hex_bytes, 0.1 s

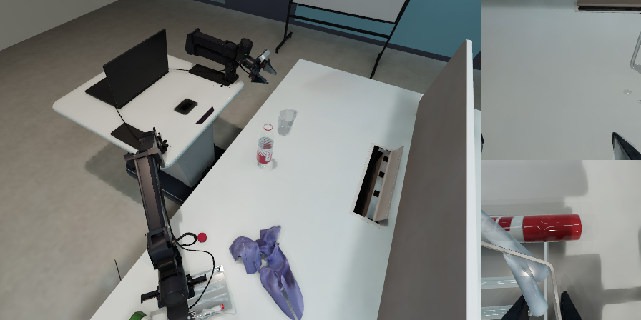R -179 776 68, -3 92 -38, -94 -16 -30, 20. L 150 681 1027, 82 31 -48, -50 -1 -87, 88. Camera 792, 0 80 60, 100 0 0

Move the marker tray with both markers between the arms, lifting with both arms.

8188037F07F5819804D5E800800800800800800000
